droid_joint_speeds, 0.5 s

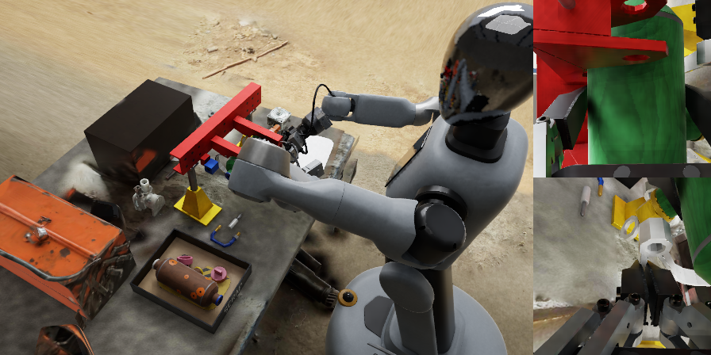R joints -47 46 6 97 -8 11 -44, 532 -94 131, 48 75 -45, 73 -6 68, 5. L joints 137 77 -66 -114 -54 28 -58, 545 -63 207, 83 -49 -27, -30 2 -95, 76. Camera 40 778 1189, 32 -58 -75, -87 -49 1

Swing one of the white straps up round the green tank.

[0.29, -0.03, -0.01, 0.01, 0.49, -0.63, -0.64, 1.00, 0.00, 0.00, 0.00, 0.00, 0.00, 0.00, 0.00, 0.65]
